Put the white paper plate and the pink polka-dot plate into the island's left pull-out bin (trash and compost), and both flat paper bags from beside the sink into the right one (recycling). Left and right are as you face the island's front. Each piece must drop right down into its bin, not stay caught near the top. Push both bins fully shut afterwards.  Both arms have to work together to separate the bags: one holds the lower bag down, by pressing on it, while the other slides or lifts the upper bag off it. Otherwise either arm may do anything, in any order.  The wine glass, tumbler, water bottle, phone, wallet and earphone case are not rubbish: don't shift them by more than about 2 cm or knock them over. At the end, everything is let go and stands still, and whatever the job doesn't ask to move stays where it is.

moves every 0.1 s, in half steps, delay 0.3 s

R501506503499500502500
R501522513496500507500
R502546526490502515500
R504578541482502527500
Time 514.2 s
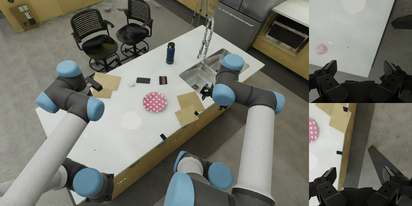C557 R569687363500600501575501434085 L415690356500600499579500438085

R506612557475504538500
R508646565470508550500
R506674571466512562500
R504698570464516570500
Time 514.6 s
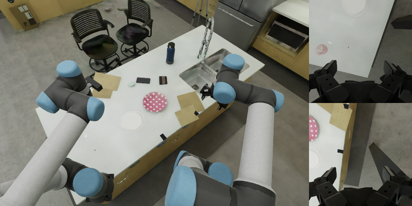C557 R569691366494600498575503434085 L415690356500600499579500438085

R502718566463522578500
R499730559464528584500
R494738549465534589500
R490740537468540592500
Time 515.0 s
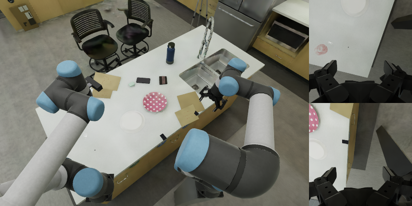C557 R570711374471595485571511430085 L415690356500600499579500438085

R485738526470546593500
R479730517472552589500
R474718507474556586500
R468702501475558582500
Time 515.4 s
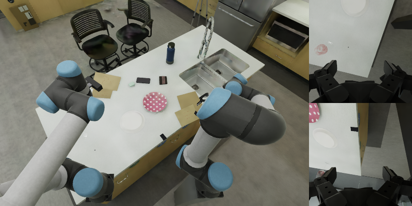C557 R571739381438575478555522420085 L415690356500600499579500438085

R466684494478558574500
R463664490479556568500
R466642487481552557500
R468618486484548549500
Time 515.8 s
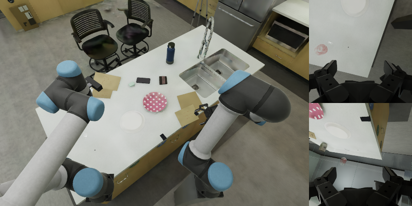C557 R568765383412546489526528408085 L415690356500600499579500438085

R472594488486540539500
R478566490491530528500
R484542492493518517500
R489524495496510509500
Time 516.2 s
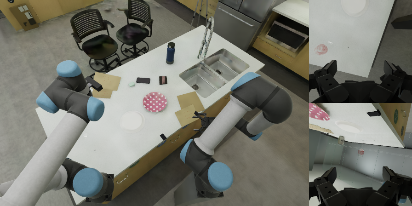C557 R565783382403522506499524403085 L415690356500600499579500438085

R492512494498506506500
R495506497
R495502497
R497500498
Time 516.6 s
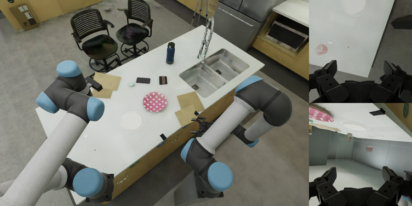C557 R563790382402514515488520403085 L415690356500600499579500438085

R497500498
hold
hold
hold
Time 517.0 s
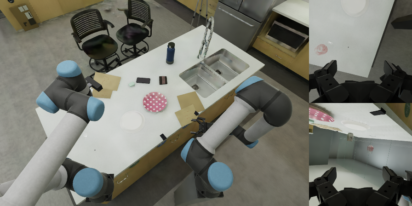C557 R562790381402513516486520403085 L415690356500600499579500438085

R502506501501498498500
R507530507506498494500
R515564517515498488500
R523606527525498480500
R531650537535496473500
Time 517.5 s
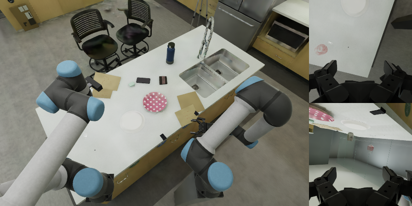C557 R562790381402512517486520403085 L415690356500600499579500438085

R536690543544496467500
R537724549553494460500
R535752549559492455500
R525700538548494464500
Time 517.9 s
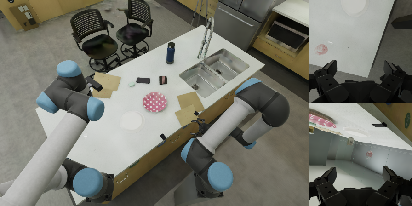C557 R564801384403517517488529405085 L415690356500600499579500438085

R520710535550492461500
R512718529553490460500
R505736525559488455500
R497746519562488453500
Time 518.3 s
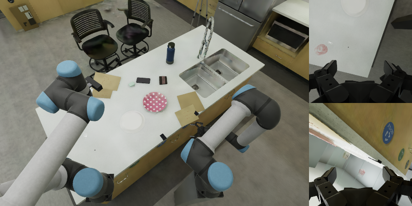C557 R569828389406529520497550413085 L415690356500600499579500438085

R488742511564488451500
R480726501561488454500
R474700495556488458500
R471668490549488463500
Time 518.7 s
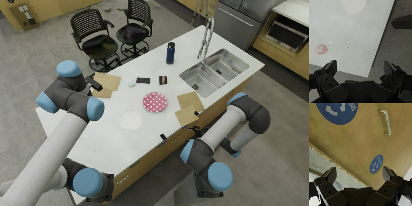C557 R569855392411540524510568427085 L415690356500600499579500438085

R472634488540490469500
R478596490530492477500
R484560495520494484500
R492534497511496491500
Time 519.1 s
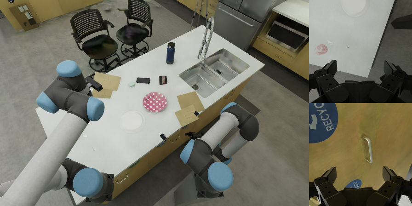C557 R567880392418548531526579445085 L415690356500600499579500438085

R497518501506498494500
R499508502
R501504503
hold
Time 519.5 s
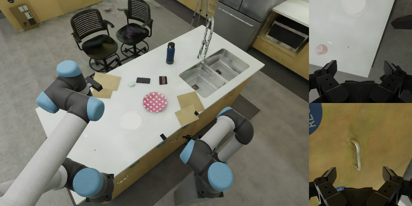C557 R564889390421551533534582454085 L415690356500600499579500438085

hold
hold
hold
hold
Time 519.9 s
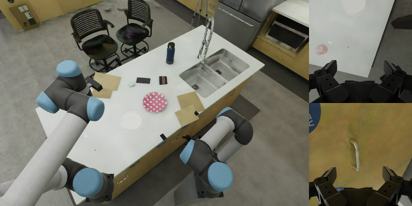C557 R564890390421552534534582455085 L415690356500600499579500438085

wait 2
L505508503499500502500
L521534509491502506500
L542572516482506517500
L571618520471510529500
L596664518463516545500
L617706505458522561500
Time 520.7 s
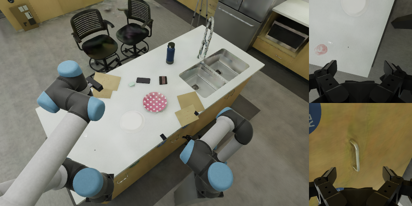C557 R564890391421552534535582455085 L416691356499600498579500438085

L627736486458528578500
L599690481470524564500
L594700459475530574500
L581706439483538584500
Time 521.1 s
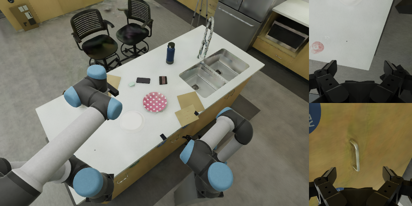C557 R564890391421552534535582455085 L427709358482597484575503434085

L572718420490548599500
L553720405501560611500
L528704403513570614500
L503676411526578613500
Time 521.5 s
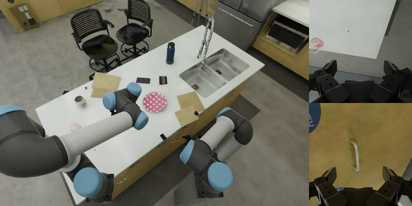C557 R564890390421552534535582455085 L439734354451584477563516424085

L484642427534584604500
L471608445539586593500
L468578465541584580500
L472552481538578566500
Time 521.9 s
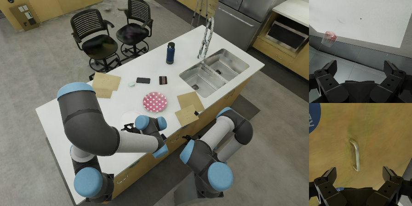C557 R564890390421552534535582455085 L444759343415552497527539412085

L476532493534566551500
L483518501526550536500
L489508502517532521500
L493504503511520512500
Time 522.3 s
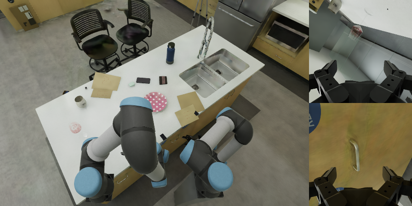C557 R564890390421552534535582455085 L441770338408518534481554418085

L496502502506510506500
L497500501502504504500
hold
hold
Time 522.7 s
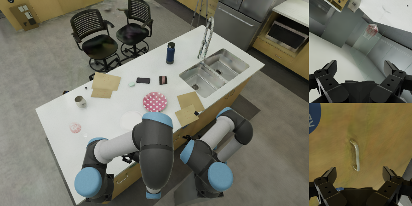C557 R564890391421552534535582455085 L439771338413504549462558428085

hold
L504508498501500498500
L515528488506502492500
L531562475511502483500
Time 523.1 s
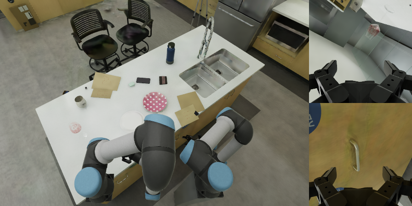C557 R564890391421552534535582455085 L439771338414502551460558429085

L550606456518504473500
L565650435523504462500
L574696413528504451500
L577734395530504443500
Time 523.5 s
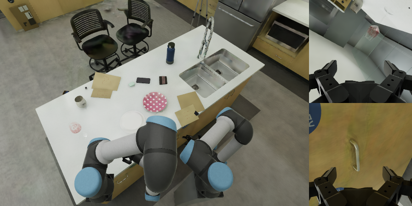C557 R564890391421552534535582455085 L440774337414503551461560431085

L558692412524504453500
L551716402522502448500
L537738393522500445500
L526694414515500455500
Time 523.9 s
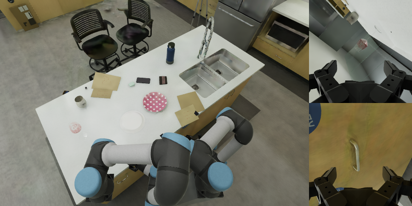C557 R564890391421552534535582455085 L448795328417512554471574439085

L515722405517498449500
L501740400515496445500
L498694420511498457500
L483714417509496453500
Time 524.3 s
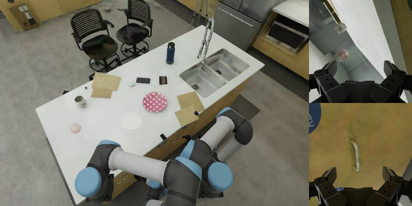C557 R564890391421552534535582455085 L453820316421524557487583446085

L468722421508494452500
L454734424505492448500
L443732434504490450500
L437714446501490455500
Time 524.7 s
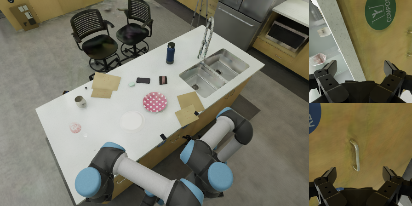C557 R564890391421552534535582455085 L452846306427535558504587452085

L437684461499490461500
L446648474497492469500
L459606482497494476500
L474568488497496486500
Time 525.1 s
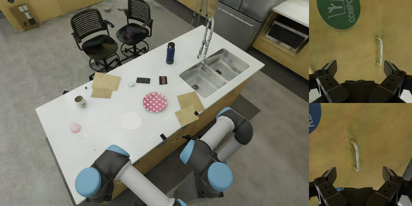C557 R564890391421552534535582455085 L446873298433548557523586454085

L487540491498498492500
L496522492
L500512493
L503508492
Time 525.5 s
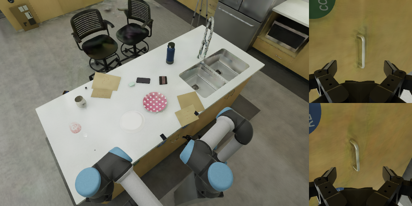C557 R564890391421552534535582455085 L440887297437555555533583455085

L504506493
L504506493
L504504493
L502502497
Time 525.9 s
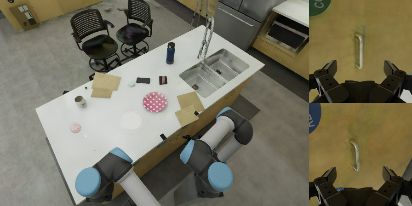C557 R564890391421552534535582455085 L439888297438556555534583455085

hold
hold
hold
hold
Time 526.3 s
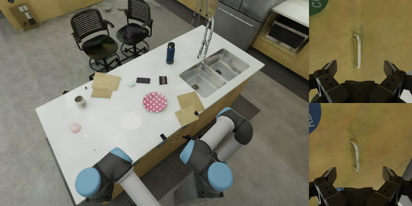C557 R564890391421552534535582455085 L440889296438556555534582454085

R489506502500500500460 L493504507500500500460
R480510506500500500460 L484512513500500500460
R470516509500500500460 L476518518500500500460
R466518508 L474520521
R460520510500500500460 L470522523500500500460
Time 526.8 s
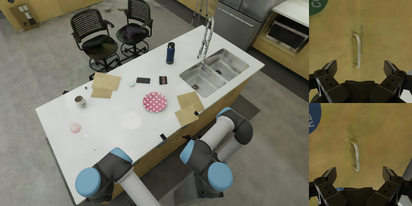C557 R564890391421552534535582455085 L440889296438556555534582454085

R457522510500500500472 L469524525500500500469
R456522509499500502481 L466524526500500500481
R457522507499500502481 L470524523500500500481
R457522507499500502495 L469524525500500500493
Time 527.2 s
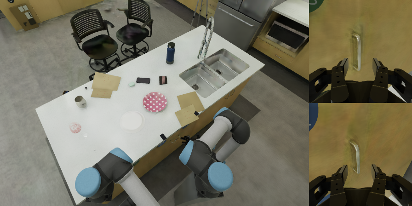C557 R561891392422552534535582455045 L437892298438556554534582454045

R454522508 L469526525
R454524508 L469526525
R460520507 L472522520
R464522507 L475522520
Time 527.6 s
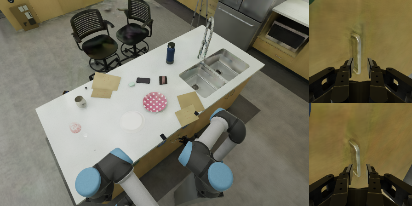C557 R556894394422552534535582455026 L433894301438557554534582454026

R468524508 L478524519
R474524507 L481524518
R477526506 L485524516
R481526507 L486524514
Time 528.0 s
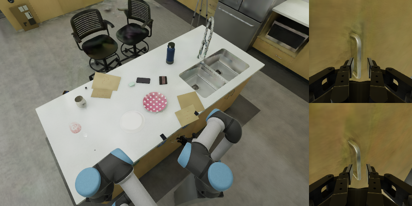C557 R552896395422552534535582455026 L430897303438557554534582454026

R484526506 L488524514
R488520504 L492518509
R490514501 L494512508
R494508494 L500508500
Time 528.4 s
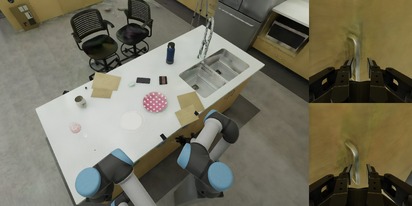C557 R550899397422552534535582455026 L428900305438557554534582454026

R498506489 L503504495
R503504485 L508502491
R507502483 L512502486
R509502479 L517502478
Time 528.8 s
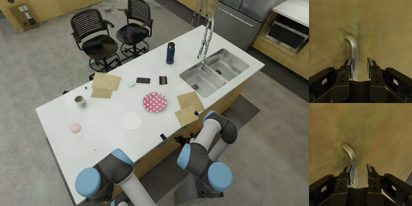C557 R549901397422552534535582455026 L427902306438557554534582454026

R510502478 L521502471
R513502473 L528502465
R517502471 L532502459
R520502466 L534502455
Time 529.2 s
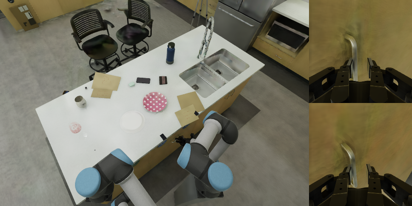C557 R550901396421552534535582455026 L428902305438556555534582454026

R521502464 L535502454
R523502462 L536502452
R523502462 L536502452
R524502461 L536502452
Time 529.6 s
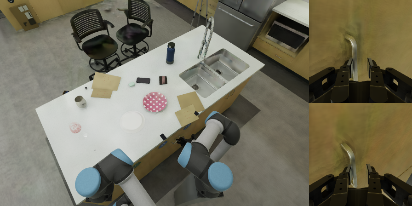C557 R552901393421551534534583455027 L431902302438556555534582455026

R524502461 L536502452
R519502467 L531502460
R519502467 L531502460
R520500466 L531502460
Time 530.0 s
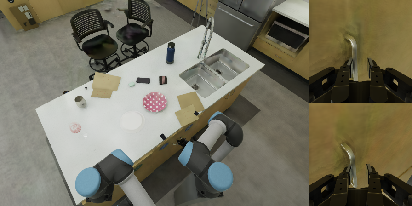C557 R555901390421551534534583455027 L434902297438556555534582455026

R523500462 L533502457
R525500459 L535502454
R526500457 L536502452
R526500457 L536502452
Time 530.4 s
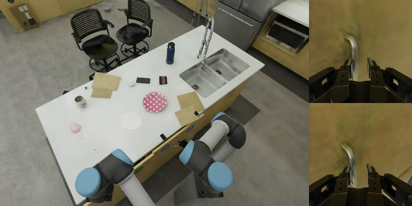C557 R557901386421551534534583455027 L437902293437556555534582455026

R526500457 L537502450
R526500457 L537502450
R521500464 L532502459
R521500464 L532502459
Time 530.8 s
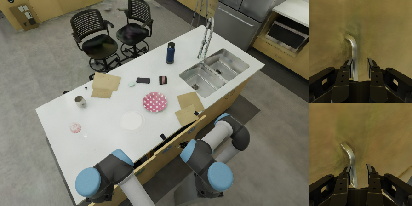C557 R560901382422552534534582455027 L440902288437556555534582455026

R521500464 L532502459
R523500462 L533502457
R524500461 L535502454
R525500459 L536502452
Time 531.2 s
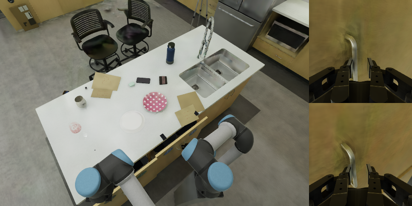C557 R563901378422552534534582455027 L444902284437556555534582455026

R526500457 L537502450
R526500457 L537502450
R526500457 L537502450
R521500464 L532502459
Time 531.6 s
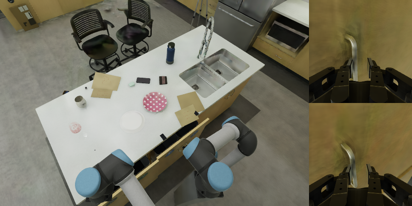C557 R566901374422552534534582455027 L447902280437556555534583455026

R521500464 L532502459
R521500464 L533502457
R523500462 L534502455
R524500461 L536502452
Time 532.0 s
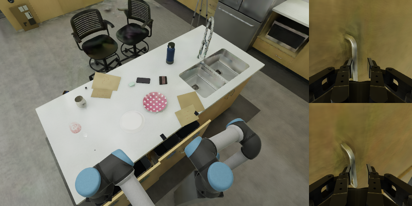C557 R569901370422552535534582455027 L450902276437556555534583455026

R525500459 L537502450
R528500458 L539502452
R528500458 L539502452
R528500458 L540502450
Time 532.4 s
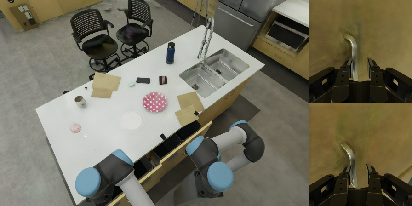C557 R572901366422552535534582455027 L453902272437555555534583455026

R521500464 L532502459
R521500464 L533502457
R521500464 L533502457
R524500463 L534502455
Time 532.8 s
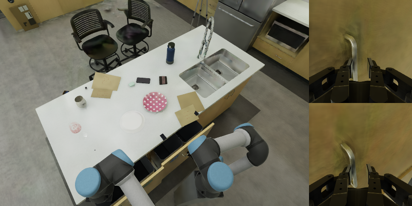C557 R575901362422551534534582455027 L457902267437555555534583455026

R525500462 L536502452
R526500460 L539502452
R528500458 L539502452
R528500458 L540502450
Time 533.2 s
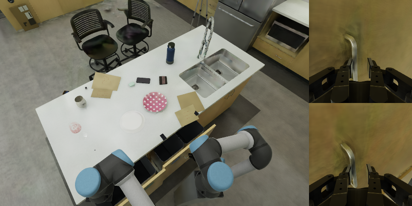C557 R578901358422551535534582455027 L460902263437555555534583455026

R528500458 L540502450
R523500465 L533502457
R523500465 L532502459
R523500465 L533502457
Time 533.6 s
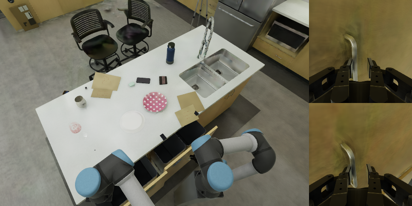C557 R581901354421551534534582455027 L463902258437555555534583455026

R524500463 L534502455
R526500460 L537502455
R528500458 L539502452
R528500458 L539502452
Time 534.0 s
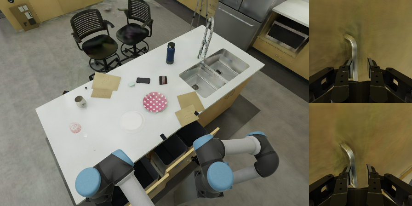C557 R584901350421551534534582455027 L466902254437555555534583455026

R528500458 L539502452
R528500458 L539500452
R523500465 L532500459
R522500467 L531500460
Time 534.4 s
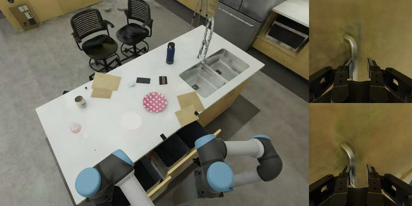C557 R587901346421551534534582455027 L470902250437556555534583455026

R523500465 L532498459
R524500463 L533498457
R525500462 L534498455
R526500460 L536498452
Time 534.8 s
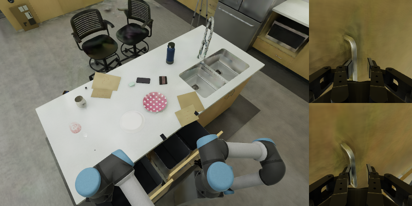C557 R590901342421552534534582455027 L473902245437556554534582455026

R528500461 L536498452
R528498461 L536498452
R529498459 L537498450
R522498467 L531500460
